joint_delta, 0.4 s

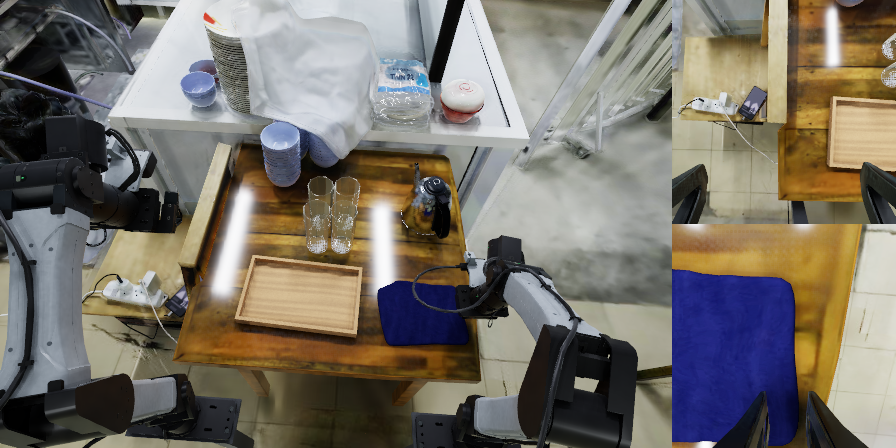R joints -9 83 44 -41 -5 -13, 258 -305 45, 18 6 -98, 8 -100 -5, 27. L joints 14 76 97 -83 6 11, 274 332 315, 48 2 -88, 3 -100 0, 98. Camera -90 -8 852, 57 2 -82, 6 -100 2

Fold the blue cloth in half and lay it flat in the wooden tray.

R494560462597498495499
